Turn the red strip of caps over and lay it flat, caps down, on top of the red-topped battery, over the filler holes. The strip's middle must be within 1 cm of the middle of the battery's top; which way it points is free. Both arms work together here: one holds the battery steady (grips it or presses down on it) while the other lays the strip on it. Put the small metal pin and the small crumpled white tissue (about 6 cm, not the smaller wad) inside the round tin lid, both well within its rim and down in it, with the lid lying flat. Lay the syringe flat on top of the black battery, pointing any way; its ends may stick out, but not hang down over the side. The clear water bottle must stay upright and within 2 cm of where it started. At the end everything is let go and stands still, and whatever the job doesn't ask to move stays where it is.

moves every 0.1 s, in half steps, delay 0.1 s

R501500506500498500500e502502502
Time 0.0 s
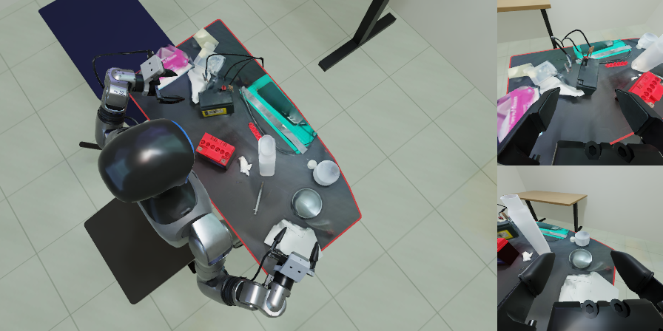C577 R533680247544525586589502454082e476689217 L449682353579557523532494405082e401679313

R500498524502490498500e513504505
R499494548506480495500e523508512
R496488575507468491500e538512516
R490480596507460487500e549512523
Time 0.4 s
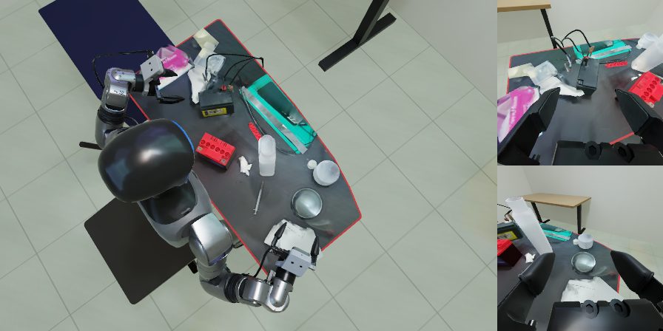C577 R533680253538522590592502460082e479689218 L449682353579557523532494405082e401679313

R479474613506452483500e559510528
R468468622504444481500e566508534
R454464623502440478500e572504539
R440462621499438474500e573498545
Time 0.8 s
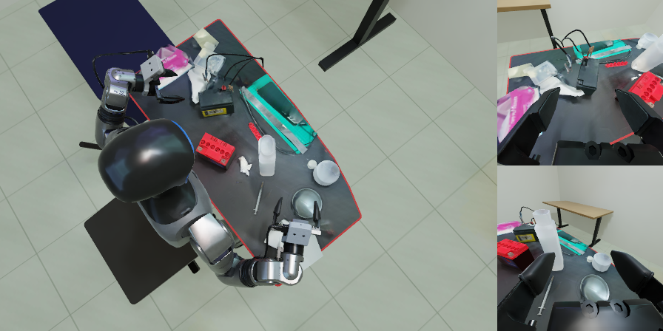C577 R530674272512515598599493489082e489691224 L449682353579557523532494405082e401679313

R425464614497438470500e569492547
R416466603495438466500e569484549
R413472589492440463500e565478548
R411478575492446461500e559474548
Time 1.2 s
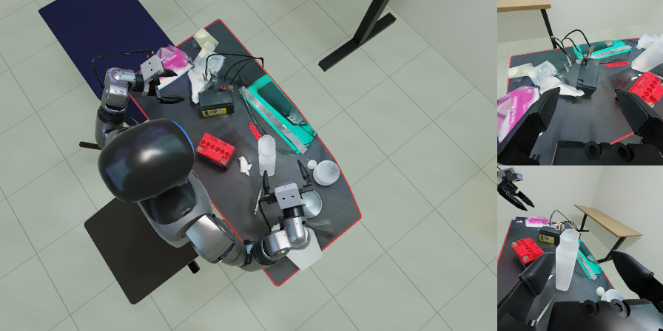C577 R518667292478516596593474526082e503690232 L449682353579557523532494405082e401679313

R416486559490450461500e553470545
R422494546490456463500e546470540
R435500533491464467500e540470534
R446502524491472471500e531474529
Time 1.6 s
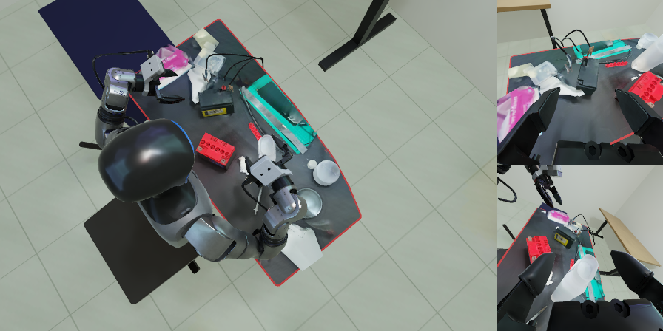C577 R504664302456528585573456553082e512685240 L449682353579557523532494405082e401679313

R461500516494480477500e524478522
R477502510496488484500e516484514
R490502505499494492500e507494505
R498498502
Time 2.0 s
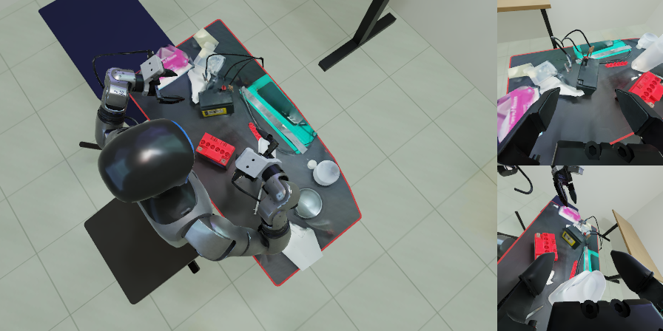C577 R498664304450537578561451563082e516682244 L449682353579557523532494405082e401679313

R500494502
R502494502
R502494502
R502494502
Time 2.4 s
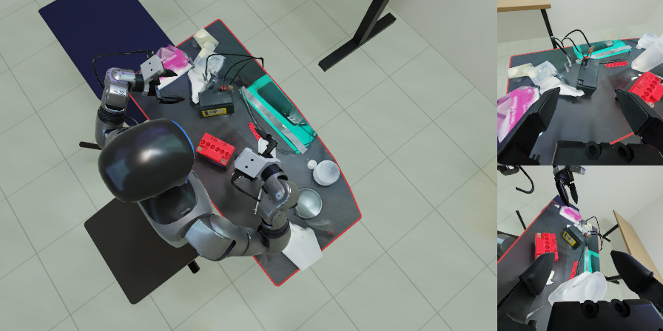C577 R497664304449538578560450563082e516682244 L449682353579557523532494405082e401679313

R502496502
hold
hold
R500500502e502498502
R494504505496496498500e505496506
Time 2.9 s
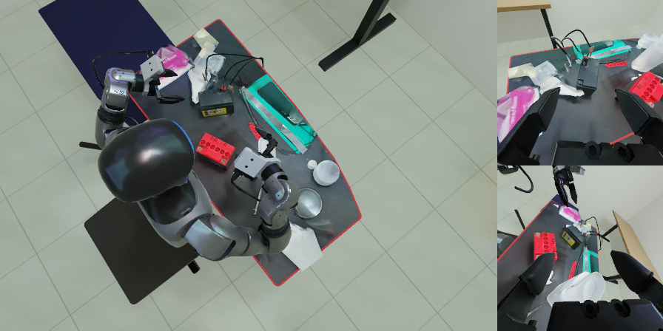C577 R498664304450537578559449562082e516681244 L449682353579557523532494405082e401679313

R484512506491492495500e507492509
R477522508487488491500e509490511
R469532509483484490500e509488513
R465538508480482486500e512484517
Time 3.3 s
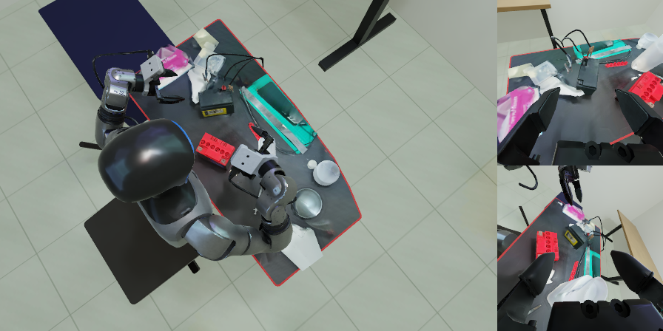C577 R495666305448543574554450568082e518679246 L449682353579557523532494405082e401679313

R463546508476480484500e512482519
R462554504474480481500e514478521
R462562500471478477500e514476523
R467568493469480473500e512474523
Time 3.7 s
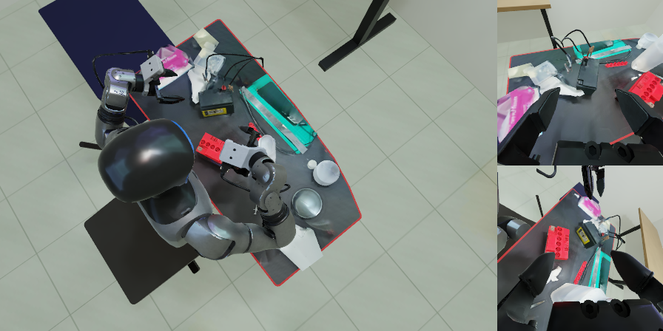C577 R488673306445558560538454580082e520676249 L449682353579557523532494405082e401679313

R473572489469480471500e512472523
R480576482467482469500e512472523
R489578475467482467500e510470521
R499576470466484465500e510470519
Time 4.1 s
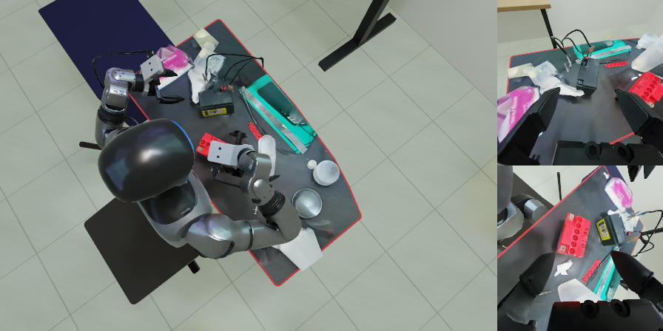C577 R484685304452578540519464591082e523670253 L449682353579557523532494405082e401679313

R511574467468486463500e510470517
R518570464470486463500e508472517
R526566461470488465500e507472513
R532558461472490467500e505474512
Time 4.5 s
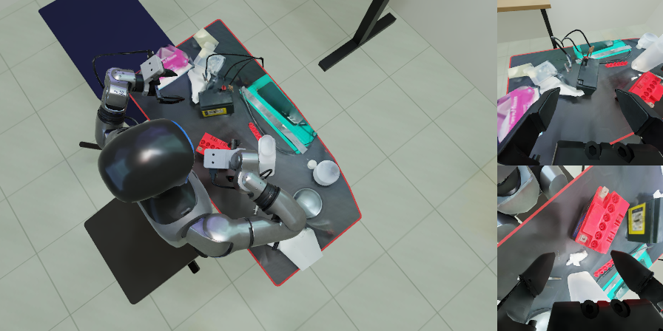C577 R486697298469593520503480598082e524665257 L449682353579557523532494405082e401679313

R536550462475494468500e505476510
R537542466479494470500e503478508
R535534468483496474500e503480508
R529526473486496479500e502484504
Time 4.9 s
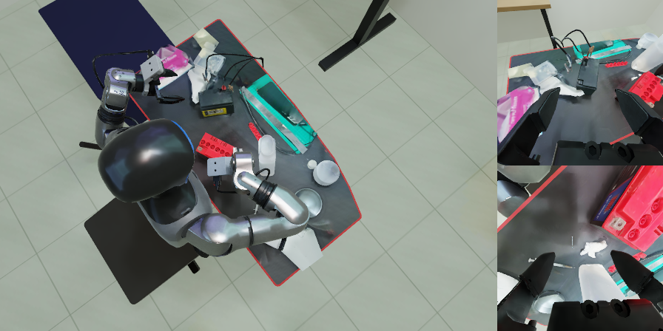C577 R492706292487599505495494600082e525660258 L449682353579557523532494405082e401679313

R522518480490498485500e502488502
R513510489493498491500e500494502
R508504497e500496500
hold
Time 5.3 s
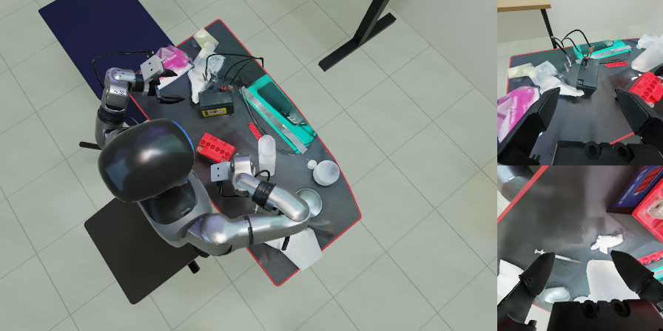C577 R496709288496600498493501600082e526658259 L449682353579557523532494405082e401679313

R500498504
R498498502
R498498502
R498498502
R498498502
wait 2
R498502502502500500460
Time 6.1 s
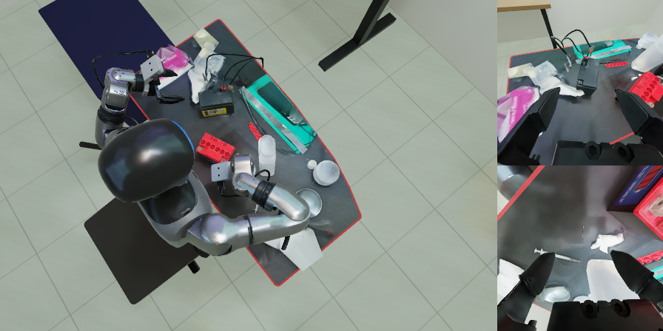C577 R496709288496600498494501600082e526658259 L449682353579557523532494405082e401679313

R498506502502500500460
R498508500500500500460
R498512496498500502478e501488506
R498514496498500502491e501486506
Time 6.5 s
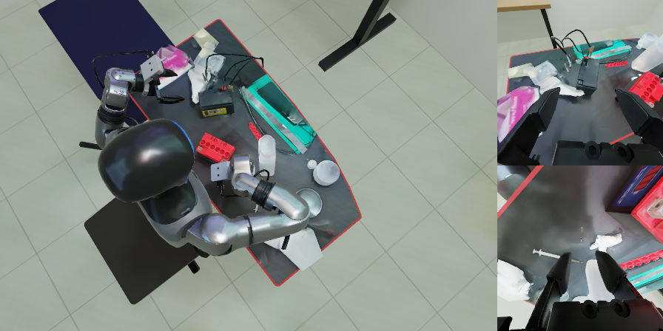C577 R496709289497600500493499600032e526658260 L449682353579557523532494405082e401679313

R497516490
R497516490
R497514494
R497516492
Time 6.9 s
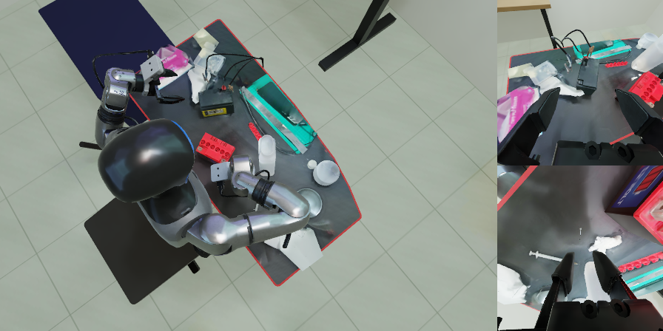C577 R495711289496600501492499600027e526657260 L449682353579557523532494405082e401679313

R497516492
R497514494
R498514496
R500514496
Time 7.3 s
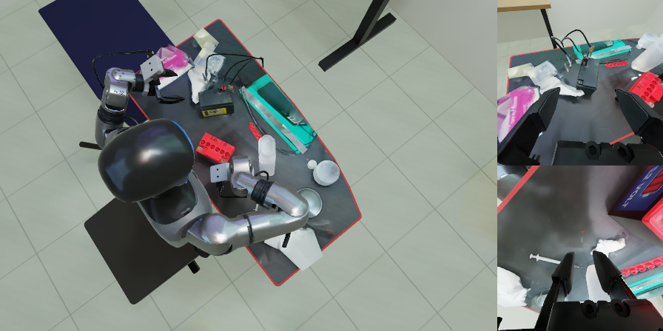C577 R495713289496600499493500600027e525658261 L449682353579557523532494405082e401679313

R500514496e498500504
R500512496e498496504
R497512492496500500500
R497512492
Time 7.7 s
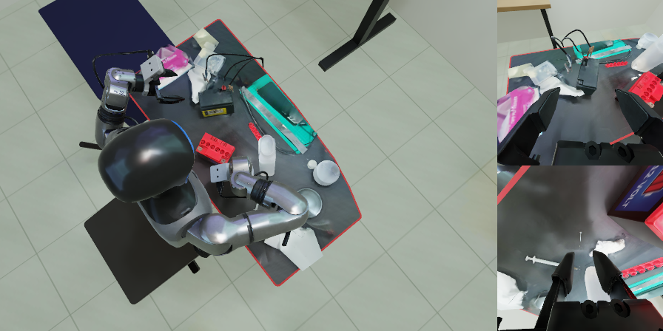C577 R494714289496600501492499600027e525658262 L449682353579557523532494405082e401679313

R497514494
R499514494
R499514494
R497514494
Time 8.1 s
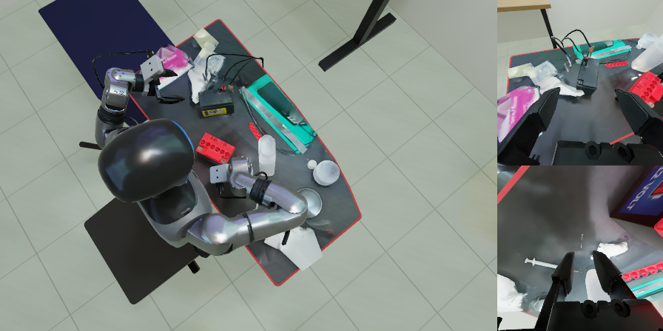C577 R494716289496600500492500600027e525658262 L449682353579557523532494405082e401679313

R495516494
R497516494
R499514494498500500500
R499514494
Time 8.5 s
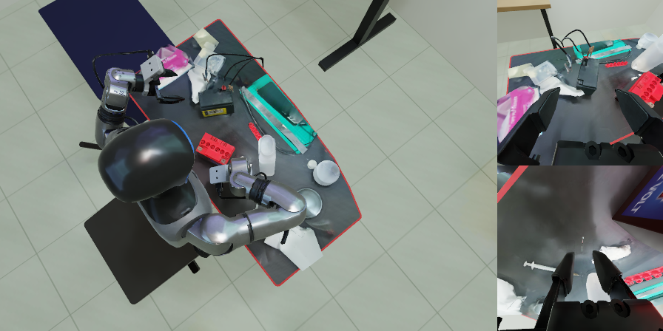C577 R494718289496600499492500600027e524660262 L449682353579557523532494405082e401679313

R498514496
R496514496
R496514496
R497514494
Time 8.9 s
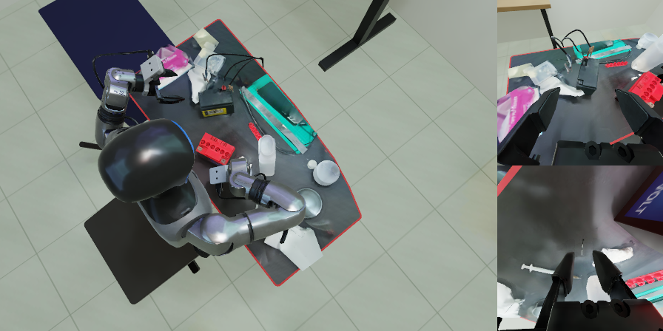C577 R493719289496600499492501600027e524661263 L449682353579557523532494405082e401679313

R499514494
R500514496
R500512496
R500512496
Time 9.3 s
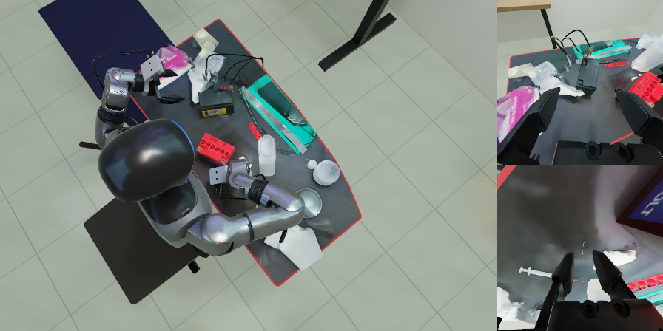C577 R493721289496600499492500600027e524662263 L449682353579557523532494405082e401679313

R499512494
R499512494
R500512496
R498512496
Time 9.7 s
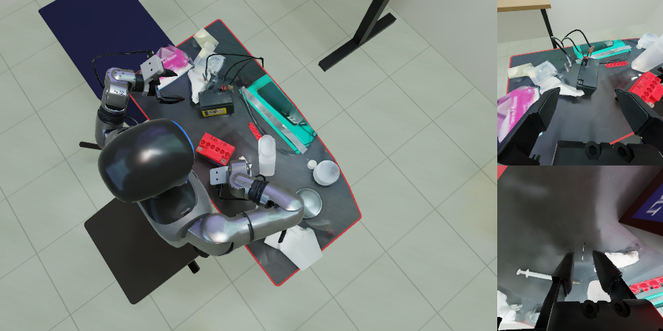C577 R493722289496600499492500600027e523662263 L449682353579557523532494405082e401679313

R498512496
R500500500500500500500
R500500500
R498500498
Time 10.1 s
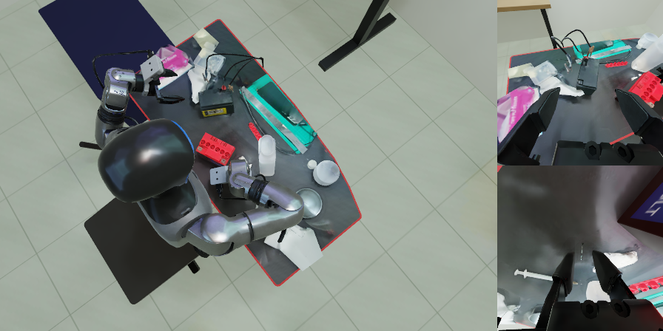C577 R493722289496600500492500600026e523662263 L449682353579557523532494405082e401679313

hold
hold
R500504498
R500508498
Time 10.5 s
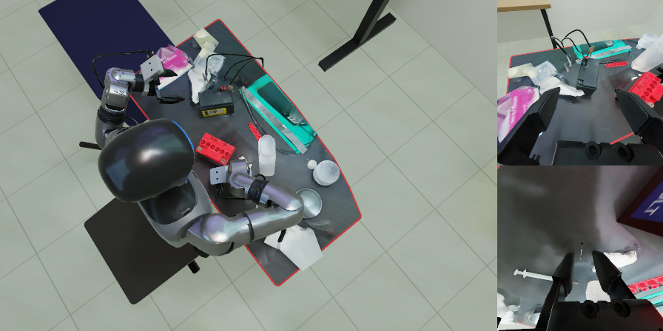C577 R493722289496600500492500600026e523662263 L449682353579557523532494405082e401679313

R500508496498500500474
R500506496498500500474
R499506492498500500487
R499506488
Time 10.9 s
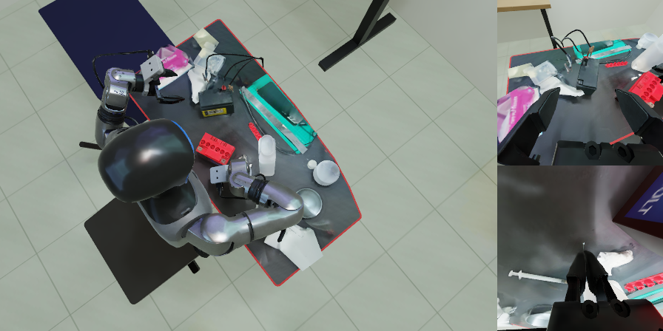C577 R493722291496600502492497600001e523663263 L449682353579557523532494405082e401679313

R499506488
R499506488
R491484495
R484462500
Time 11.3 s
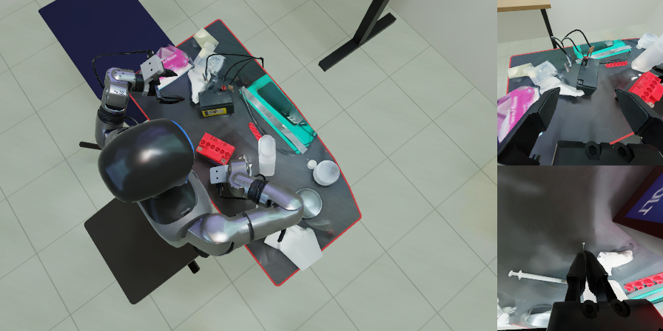C577 R493722291497600502492498600001e523662264 L449682353579557523532494405082e401679313

R477442510
R475436515
R483458508
R492480503
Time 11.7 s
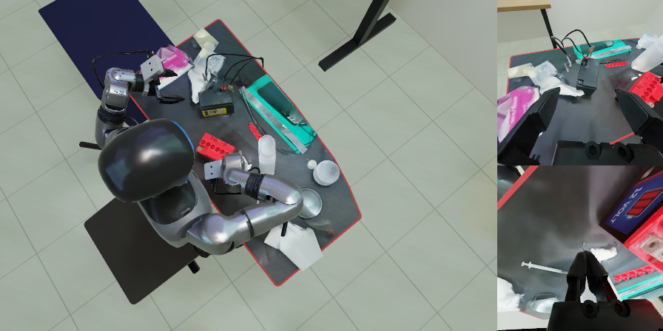C577 R490713292497600501491498600001e522659267 L449682353579557523532494405082e401679313

R498494498
hold
hold
hold
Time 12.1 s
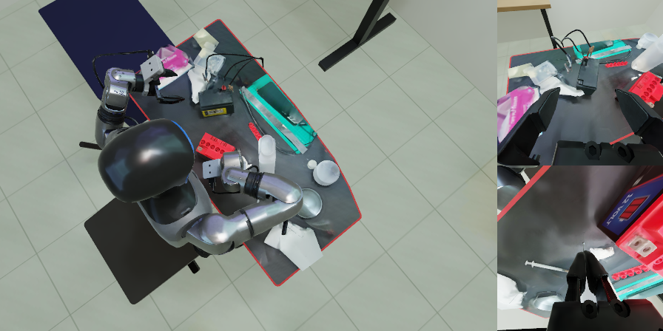C577 R489712292496600501492499600001e522658268 L449682353579557523532494405082e401679313

hold
hold
R512500495500496500500
R521502490502492500500
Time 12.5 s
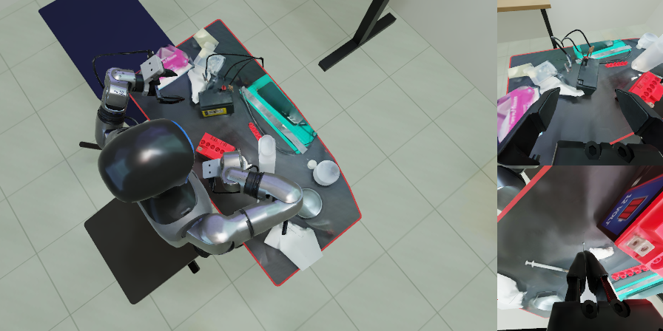C577 R490712292496600501492499600001e522658267 L449682353579557523532494405082e401679313

R527502485504488500500
R524504483504484500500
R524504483504484500500
R515504490504488500500
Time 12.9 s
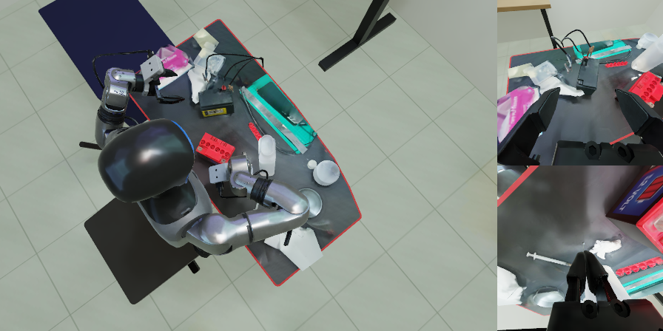C577 R495712289497600501487498599001e525655261 L449682353579557523532494405082e401679313

R511502487510478497500
R510502481516466494500
R518502476514468495500
R516502476510472497500
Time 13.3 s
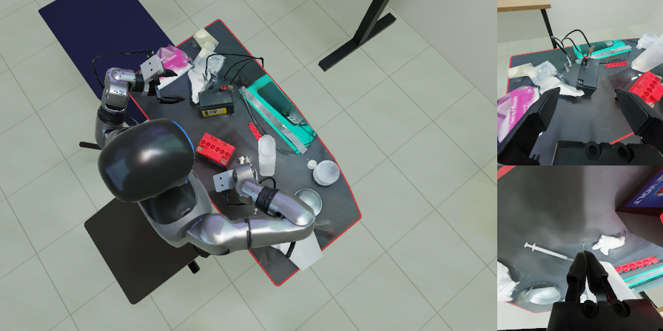C577 R498712287498600508475492597001e527652254 L449682353579557523532494405082e401679313

R518502478508476497500
R518502478508476497500
R514504480506480497500
R516504480502486500500
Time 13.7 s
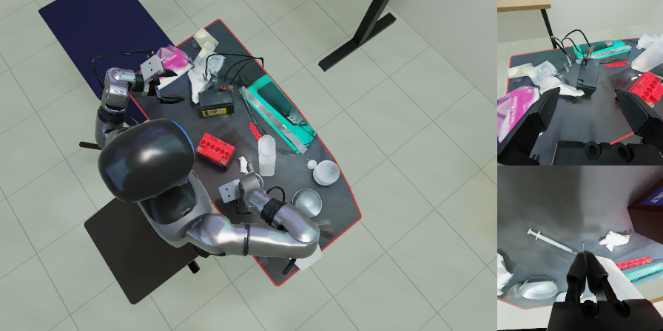C577 R503712283500599513463487592001e528648245 L449682353579557523532494405082e401679313

R520504482500490500500
R528504483
R528504483
R528504481498496502500
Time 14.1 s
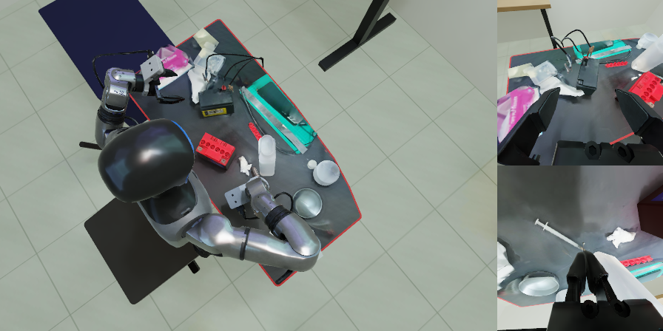C577 R507711281499599515458486590001e527645239 L449682353579557523532494405082e401679313

R528506481
R528506481496496502500
R526506483
R528506483
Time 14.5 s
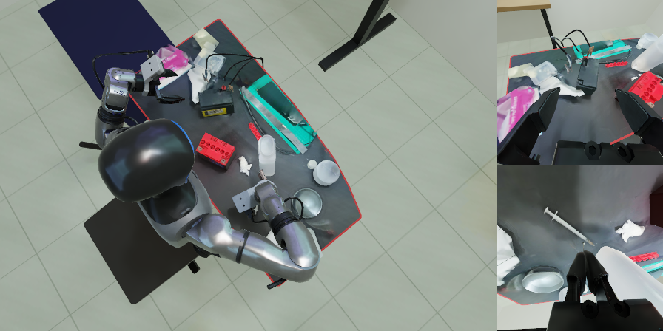C577 R512711279498599515457486589001e526643235 L449682353579557523532494405082e401679313

R531506485494500501500
R533506487494502501500
R533506487494504503500
R533506487494506503500
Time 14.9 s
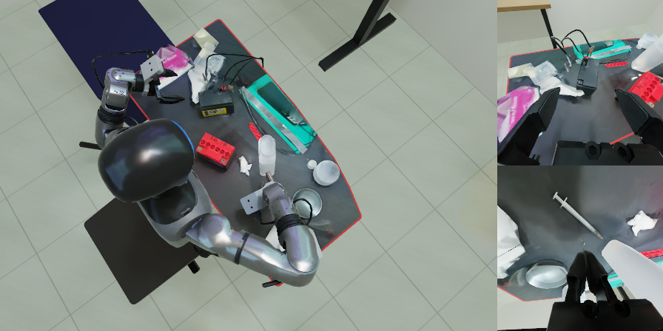C577 R518711277499599513456488589001e525641233 L449682353579557523532494405082e401679313

R533504487492506503500
R533504487492506503500
R529504487494506505500
R529506489494508505500
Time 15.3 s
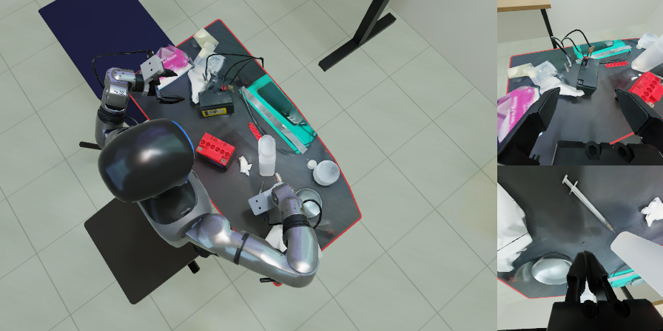C577 R523712276499599510458490590001e525641233 L449682353579557523532494405082e401679313

R531504491492510505500
R535504492492510503500
R533504493492510503500
R531504491492510503500
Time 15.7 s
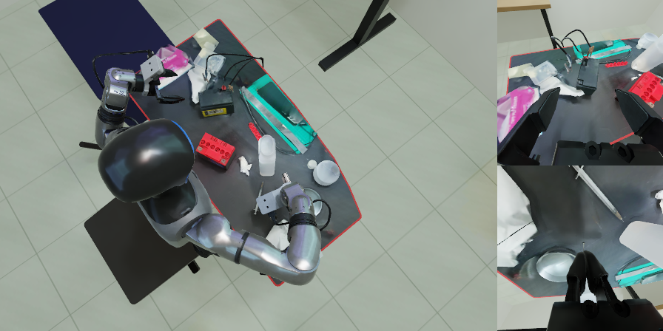C577 R529712275498600507462493592001e526641234 L449682353579557523532494405082e401679313

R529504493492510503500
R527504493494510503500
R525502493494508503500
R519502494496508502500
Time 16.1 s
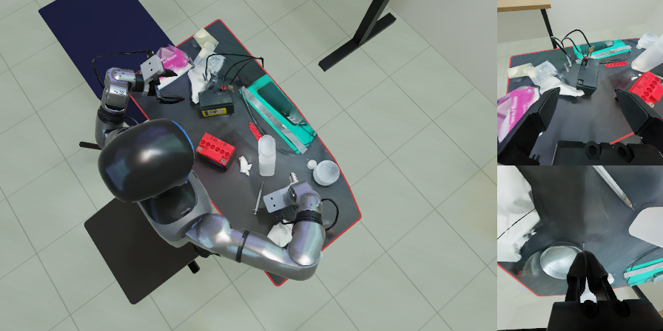C577 R533712275497600504466495594000e526641236 L449682353579557523532494405082e401679313

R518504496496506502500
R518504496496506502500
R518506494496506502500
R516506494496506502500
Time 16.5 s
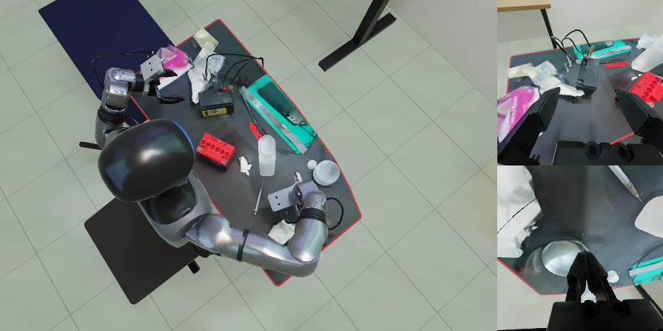C577 R536713275497600502467497595000e527642238 L449682353579557523532494405082e401679313

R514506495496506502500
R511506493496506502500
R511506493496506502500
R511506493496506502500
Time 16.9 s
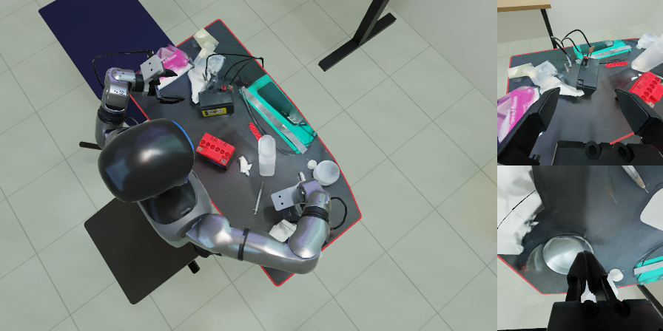C577 R538713275497600501469498595000e527642239 L449682353579557523532494405082e401679313

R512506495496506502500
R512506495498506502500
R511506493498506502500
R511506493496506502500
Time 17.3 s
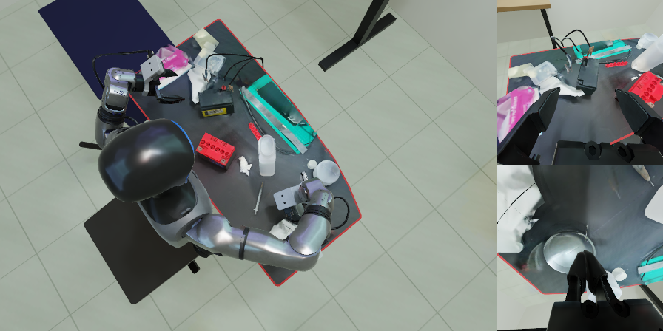C577 R540714274496600499470499596000e527643240 L449682353579557523532494405082e401679313

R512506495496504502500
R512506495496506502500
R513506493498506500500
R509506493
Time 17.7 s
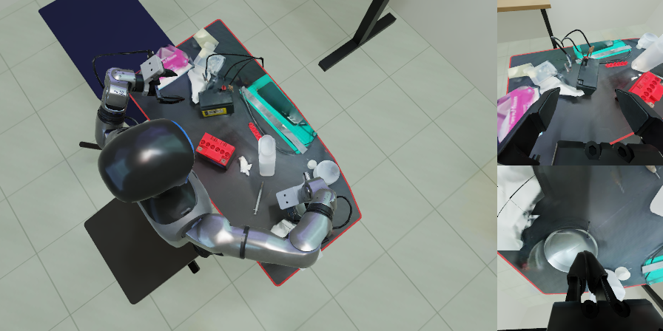C577 R542714274496600498472501596000e528643242 L449682353579557523532494405082e401679313

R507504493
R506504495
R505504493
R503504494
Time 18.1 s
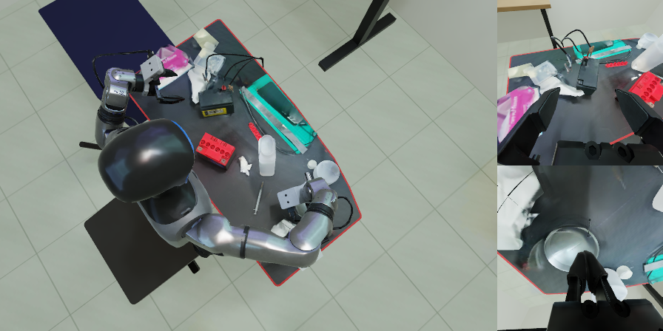C577 R542714274496600498472500596000e528644242 L449682353579557523532494405082e401679313

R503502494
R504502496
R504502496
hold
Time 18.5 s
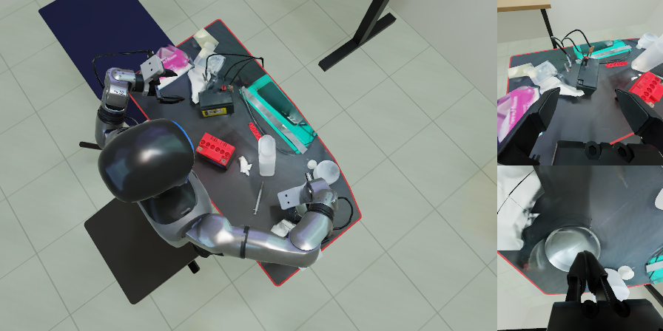C577 R543715274496600498473501596000e528644242 L449682353579557523532494405082e401679313

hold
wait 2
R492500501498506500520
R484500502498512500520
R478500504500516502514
